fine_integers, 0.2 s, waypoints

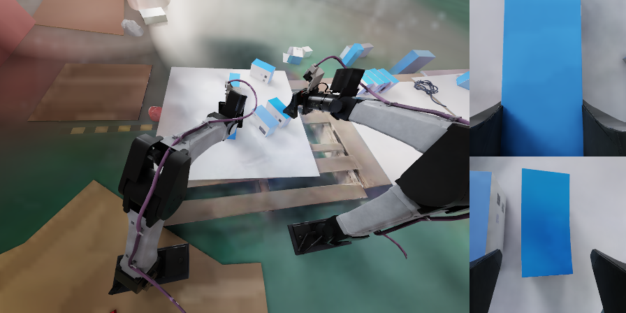R 516 -297 129, 77 37 -53, 45 -89 3, 87. L 528 -22 51, 79 -17 -59, -20 -98 1, 55. Camera 113 57 557, 39 -12 -91, -14 -99 7
51589,-29651,12896,-25049,-6221,-14096,8700,52833,-2207,5081,26946,-2694,13740,5514

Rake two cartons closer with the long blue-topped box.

51587,-29651,12895,-25049,-6206,-14116,8700,52622,-1785,4693,27231,-2740,13639,1267
